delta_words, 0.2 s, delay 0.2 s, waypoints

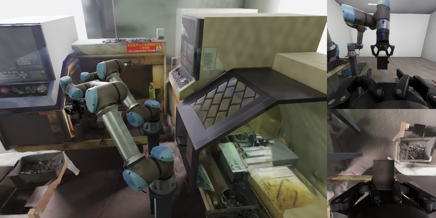R -644 755 1304, -2 99 17, -99 0 -14, 52. L -664 739 1434, 14 17 -97, -99 0 -14, 83. Camera 1223, 0 47 88, 100 0 0

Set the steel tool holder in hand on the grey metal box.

R left 3 up 6 tipaway 0 close 40 L right 5 near 20 tipaway 0 open 1
